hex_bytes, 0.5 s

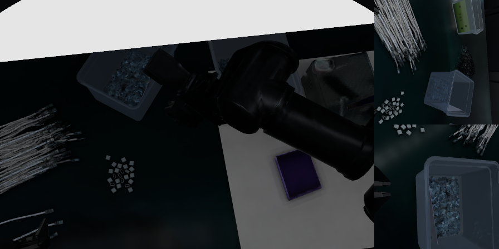R -29 802 295, -42 88 23, 51 1 86, 8. L -311 743 67, 11 55 83, 99 1 -14, 107. Camera 920, 0 95 31, 100 0 0

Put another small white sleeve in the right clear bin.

6AAD4755A8837B773CFFF800800800800800800000
